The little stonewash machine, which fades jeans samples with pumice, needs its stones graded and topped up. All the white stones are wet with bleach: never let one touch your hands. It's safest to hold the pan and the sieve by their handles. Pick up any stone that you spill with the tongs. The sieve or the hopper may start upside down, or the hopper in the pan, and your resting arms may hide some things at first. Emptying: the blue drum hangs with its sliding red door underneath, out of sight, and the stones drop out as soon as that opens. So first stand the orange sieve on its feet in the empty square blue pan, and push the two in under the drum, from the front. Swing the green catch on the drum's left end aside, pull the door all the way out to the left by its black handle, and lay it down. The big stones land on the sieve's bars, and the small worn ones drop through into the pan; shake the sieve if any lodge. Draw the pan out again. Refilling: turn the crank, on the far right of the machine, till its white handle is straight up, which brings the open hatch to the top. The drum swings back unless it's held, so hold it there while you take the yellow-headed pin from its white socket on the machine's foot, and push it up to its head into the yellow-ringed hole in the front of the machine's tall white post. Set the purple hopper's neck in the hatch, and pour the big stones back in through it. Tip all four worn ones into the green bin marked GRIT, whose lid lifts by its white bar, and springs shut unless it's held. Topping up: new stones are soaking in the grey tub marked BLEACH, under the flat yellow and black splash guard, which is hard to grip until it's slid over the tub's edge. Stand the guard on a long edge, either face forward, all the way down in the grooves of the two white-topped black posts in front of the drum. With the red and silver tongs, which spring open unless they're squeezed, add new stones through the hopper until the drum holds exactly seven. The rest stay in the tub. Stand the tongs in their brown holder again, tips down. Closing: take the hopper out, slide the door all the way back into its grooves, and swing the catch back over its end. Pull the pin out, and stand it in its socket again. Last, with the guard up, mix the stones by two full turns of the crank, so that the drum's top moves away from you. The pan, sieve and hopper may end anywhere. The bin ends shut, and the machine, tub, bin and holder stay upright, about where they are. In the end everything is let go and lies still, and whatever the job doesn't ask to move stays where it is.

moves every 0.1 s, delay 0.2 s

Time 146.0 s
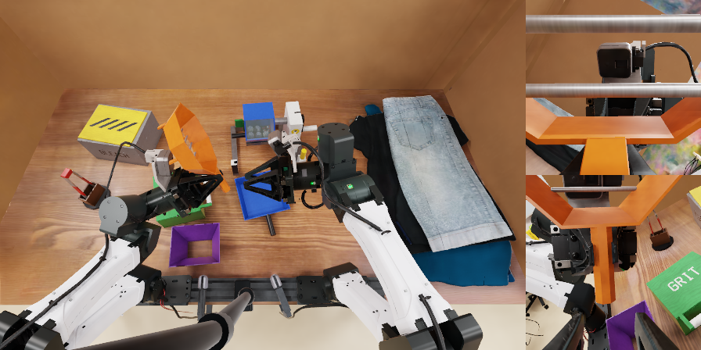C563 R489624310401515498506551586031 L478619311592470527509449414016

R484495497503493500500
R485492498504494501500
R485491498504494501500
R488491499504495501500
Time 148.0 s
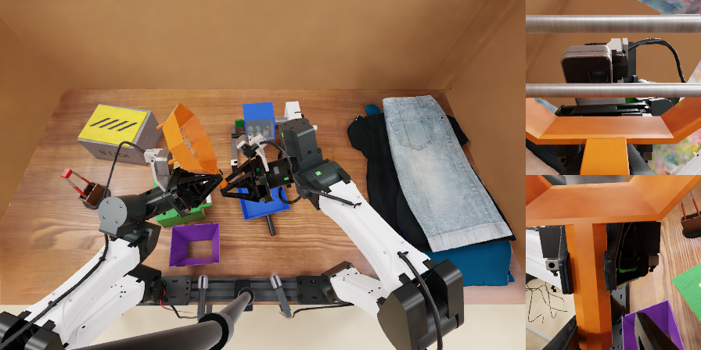C563 R477628307403517480492554584031 L478619311592470527508450414016

R498491499503499501500
R498490500504499502500
R498490500504499502500
R498490500503499502500
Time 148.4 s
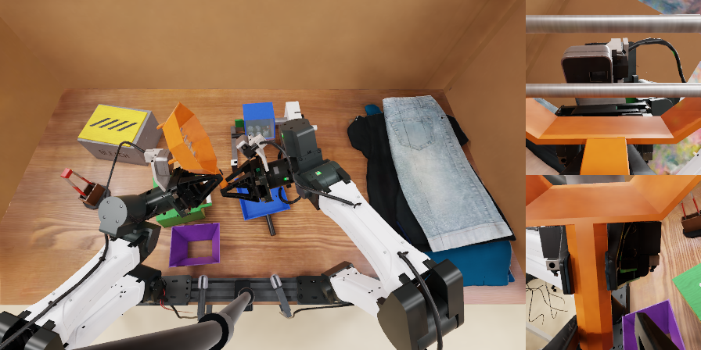C563 R477629307403517480492555583031 L478619311592470527508450414016

R498491500503499501500
R499491499503499501500
R499491499503499501500
R498490500503499502500
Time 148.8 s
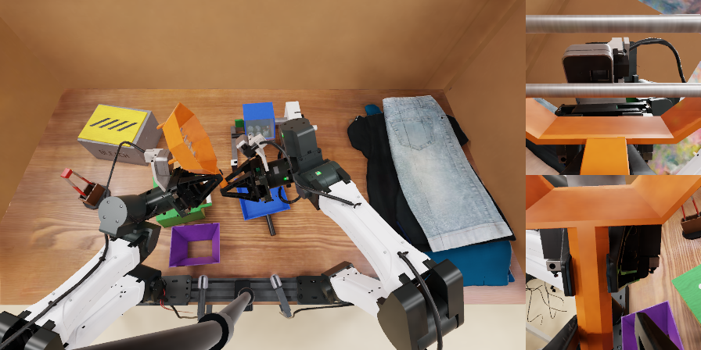C563 R477628307403517480492554584031 L478619311592470527508450414016

R498490500503499502500
R498491500503499501500
R499491499
R499491500503499501500
